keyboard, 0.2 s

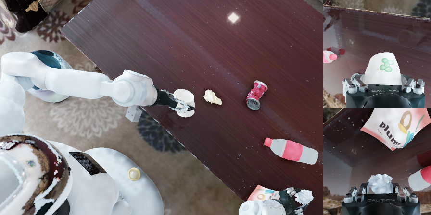R 491 1193 -24, 75 63 19, -26 1 97, 48. L 89 1165 308, 67 74 6, -62 51 59, 82. Camera 1765, 0 97 24, 100 0 0

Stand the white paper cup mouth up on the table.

R> a37 r30 w28 k2 e3 j13 x1 L> d44 f4 s32 i11 e11 l1 x2
